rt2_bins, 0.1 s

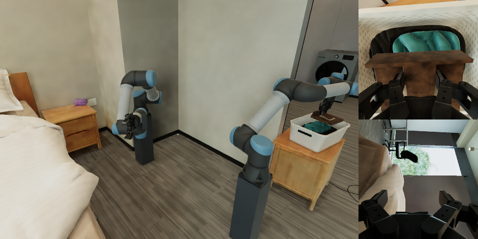R 521 87 809, 77 64 7, -5 -4 100, 85. L -826 667 709, 1 -6 -100, -97 25 -2, 47. Camera 977 1015 1338, -61 -67 -42, -74 67 0

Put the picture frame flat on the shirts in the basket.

0 128 128 128 128 128 128 0 128 128 128 128 128 128 233
